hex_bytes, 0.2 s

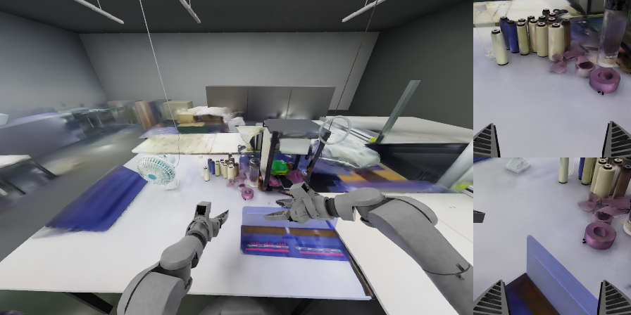R 166 509 403, -55 67 49, 67 1 74, 99. L -101 538 413, 9 53 84, 99 0 -11, 112. Base. Head 0 30. Camera 695, 0 50 86, 100 0 0

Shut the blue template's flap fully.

8008008008008008002A78008008008008008001158817EF800800800
